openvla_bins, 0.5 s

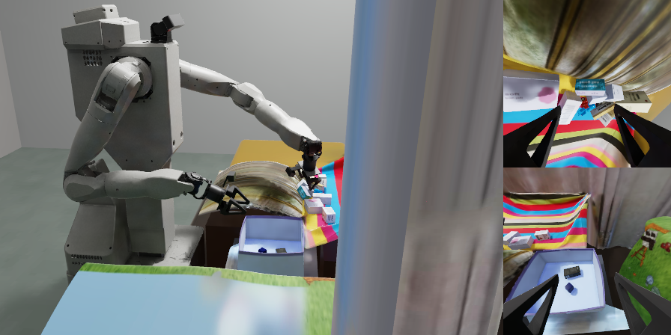R -25 143 1660, 92 40 2, -13 34 -93, 89. L 250 66 2050, -3 74 67, -34 -64 69, 85. Camera 866, 0 -94 -34

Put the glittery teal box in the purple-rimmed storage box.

128 128 128 128 128 128 253 122 154 154 132 128 127 238
